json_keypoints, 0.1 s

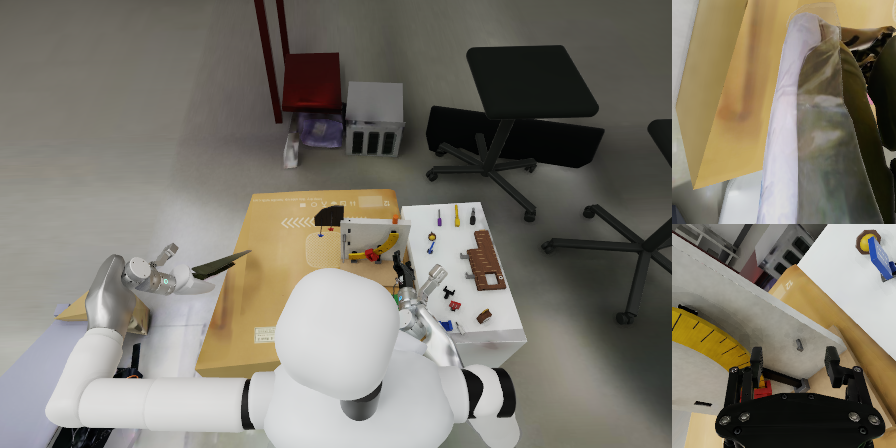R 490 -195 77, 96 -7 -26, -24 -62 -74, 56. L 384 417 113, 19 -48 -86, 19 -84 51, 70. Camera -160 33 1250, 56 -1 -83, -4 -100 -1
{"right": {"points": [374.2, -186.2, 107.5, 499.1, -171.1, 105.0, 480.7, -218.5, 48.7]}, "left": {"points": [360.7, 474.8, 215.9, 392.5, 379.6, 136.1, 374.9, 455.3, 89.9]}}

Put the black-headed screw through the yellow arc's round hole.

{"right": {"points": [389.3, -218.6, 118.3, 513.6, -200.3, 108.3, 493.1, -252.2, 55.2]}, "left": {"points": [360.7, 475.0, 215.8, 392.6, 379.8, 136.1, 374.9, 455.4, 89.9]}}
